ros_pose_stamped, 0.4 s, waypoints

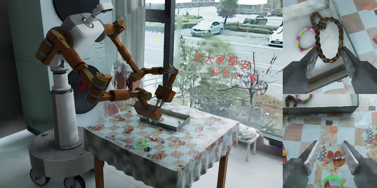R 502 -109 99, 16 50 -85, 95 -30 0, 34. L 443 197 70, -32 -43 -85, -80 60 0, 33. Camera 999 -1677 881, -32 88 -34, 94 34 0
right_pose: {position: {x: 0.5019, y: -0.1091, z: 0.0994}, orientation: {x: -0.775, y: -0.569, z: -0.220, w: 0.162}}
right_gripper: {position: 0.0337}
left_pose: {position: {x: 0.4427, y: 0.1965, z: 0.0699}, orientation: {x: 0.431, y: -0.858, z: 0.125, w: 0.249}}
left_gripper: {position: 0.0330}

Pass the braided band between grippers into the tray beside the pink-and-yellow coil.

right_pose: {position: {x: 0.5020, y: -0.1091, z: 0.0993}, orientation: {x: -0.777, y: -0.567, z: -0.220, w: 0.162}}
right_gripper: {position: 0.0329}
left_pose: {position: {x: 0.4438, y: 0.1939, z: 0.0550}, orientation: {x: 0.430, y: -0.859, z: 0.127, w: 0.248}}
left_gripper: {position: 0.0302}
